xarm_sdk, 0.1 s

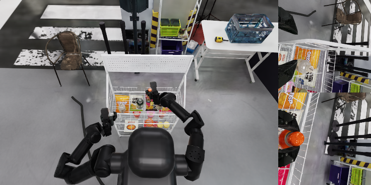R 662 -19 156, 72 20 -67, 27 -96 0, 34. L 399 312 208, 75 15 -64, 20 -98 0, 66. Camera -81 36 1362, 51 3 -86, 5 -100 -1
right.set_servo_cartesian([661.6, -19.1, 156.0, 179.7, -48.0, 15.7])
right.set_gripper_position(310)
left.set_servo_cartesian([399.4, 312.4, 208.0, -179.9, -50.1, 11.4])
left.set_gripper_position(595)

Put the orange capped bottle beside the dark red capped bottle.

right.set_servo_cartesian([659.6, -53.2, 154.9, 179.8, -48.0, 13.1])
right.set_gripper_position(130)
left.set_gripper_position(599)
